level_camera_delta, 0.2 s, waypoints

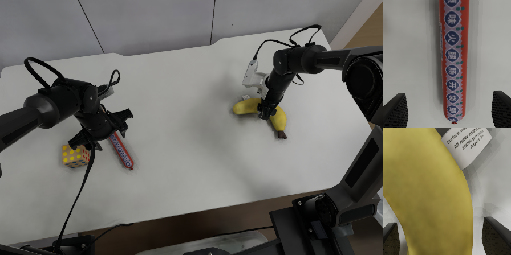R 234 684 364, 1 100 -3, 36 3 93, 62. L -224 624 230, 0 100 -5, 83 3 56, 62. Camera 711, 0 92 39, 100 0 0

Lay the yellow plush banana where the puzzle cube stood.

R500500500500500500512 L502497506502500500499
